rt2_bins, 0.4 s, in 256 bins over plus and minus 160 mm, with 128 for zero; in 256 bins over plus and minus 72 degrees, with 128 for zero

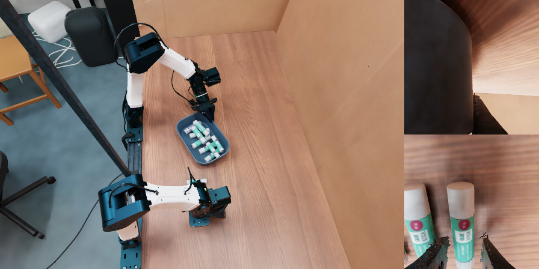R 243 -192 26, -5 -1 -100, 1 -100 1, 26. L 342 208 58, 28 -70 -66, 87 47 -13, 4. Camera 242 -423 1034, 5 50 -87, 99 -10 -1

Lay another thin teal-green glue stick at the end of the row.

0 138 169 165 130 128 109 167 128 128 128 128 128 128 255
